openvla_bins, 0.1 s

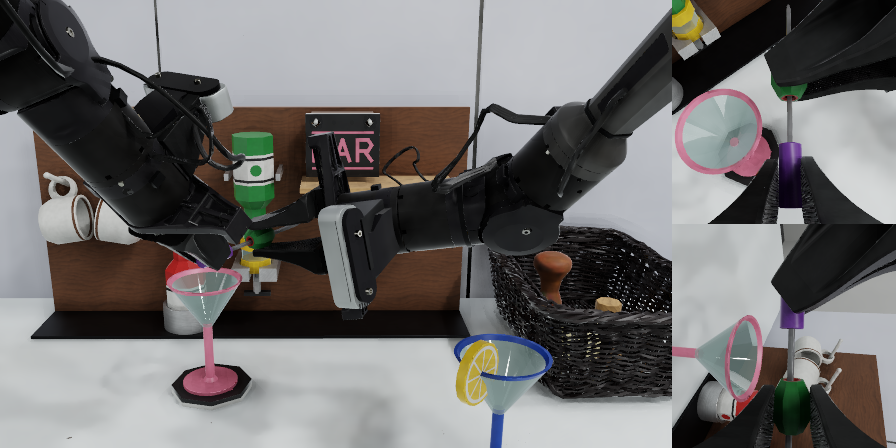R -65 11 623, -94 12 33, -19 -96 -19, 20. L -106 22 575, 36 56 75, 80 23 -56, 11. Camera 355, 0 -96 -28

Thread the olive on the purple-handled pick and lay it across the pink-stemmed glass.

128 129 128 128 130 127 78 128 128 128 128 128 128 0
